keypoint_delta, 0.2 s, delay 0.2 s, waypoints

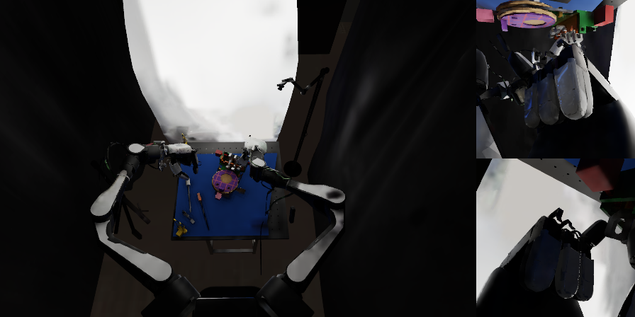R 18 1090 683, -78 56 28, -37 -6 -93, 20, tips 47 97 65, 49 50 71, 27 75 4, 40 74 -11, 54 71 -26. L -192 1050 576, 63 29 -73, 76 -1 65, 27, tips 30 -102 71, 28 -51 74, 13 -73 13, 26 -76 -3, 41 -77 -15. Camera 1206, 0 85 53, 100 0 0

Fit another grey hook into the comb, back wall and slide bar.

R502500501510501526490499478t500505501i500496501 L500499500504502503496502497t500500500i500498499m500500500
